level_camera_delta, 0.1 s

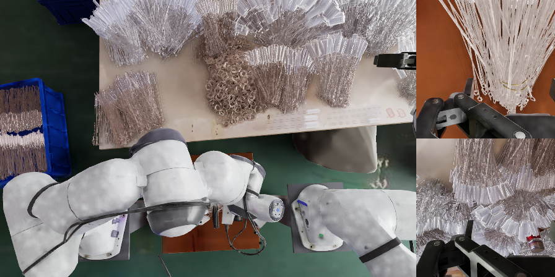R 435 553 293, -4 88 48, -100 -4 -1, 88. L 92 1144 -54, -36 93 3, 9 1 100, 88. Camera 950, 0 98 19, 100 0 0

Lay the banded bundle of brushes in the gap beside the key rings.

L499520501500500500500
